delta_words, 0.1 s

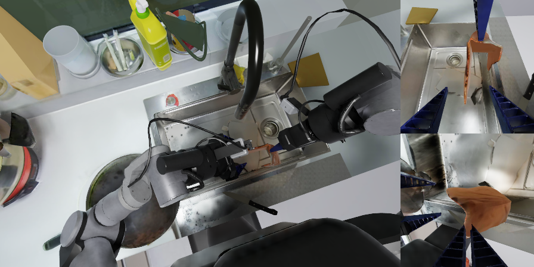R 221 581 84, -42 90 -14, 86 44 27, 9. L 126 608 77, 76 60 25, 31 0 -95, 70. Camera 937, 0 97 22, 100 0 0

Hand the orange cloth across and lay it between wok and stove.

R right 0 tipaway 0 close 9 L right 15 down 13 away 6 tipaway 0 close 1
